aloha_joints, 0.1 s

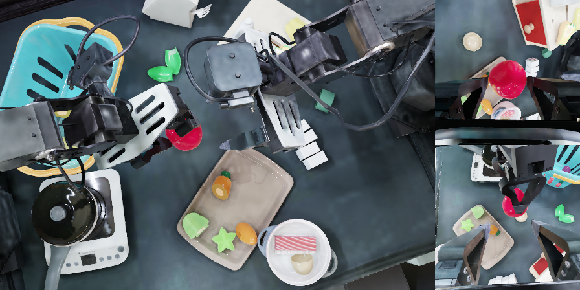R joints -1 -14 25 0 35 5, 3 -37 243, 0 68 -73, 100 -7 -6, 60. L joints 3 -2 19 2 43 -98, 16 21 196, 4 -51 -86, 15 -85 51, 50. Camera -104 3 707, 16 -6 -99, -32 -95 0
[0.048, -0.043, 0.326, 0.028, 0.749, -1.709, 0.81, -0.016, -0.247, 0.436, 0.008, 0.603, 0.079, 0.97]

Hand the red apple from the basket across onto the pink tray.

[0.032, -0.028, 0.292, 0.010, 0.737, -1.668, 0.15, -0.016, -0.247, 0.436, 0.008, 0.603, 0.079, 1.00]
